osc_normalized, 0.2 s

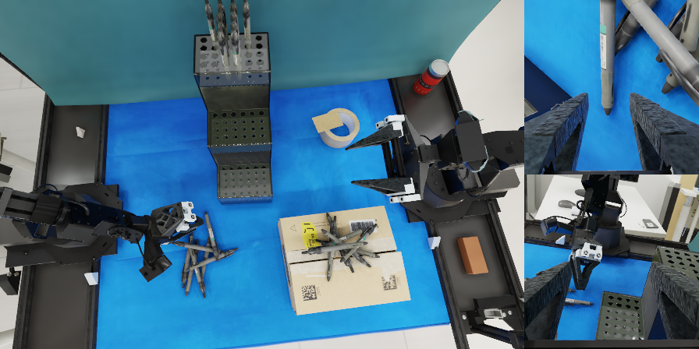R -4 -165 306, -3 99 11, 99 2 16, 56. L -43 176 45, -2 -63 -78, -28 75 -60, 28. Camera -146 18 779, 29 -3 -96, -11 -99 0

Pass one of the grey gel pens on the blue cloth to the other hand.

[0.000, 0.000, 0.000, 0.000, 0.000, 0.000, -1.00, 0.020, -0.010, -0.029, 0.000, 0.000, 0.000, -0.01]
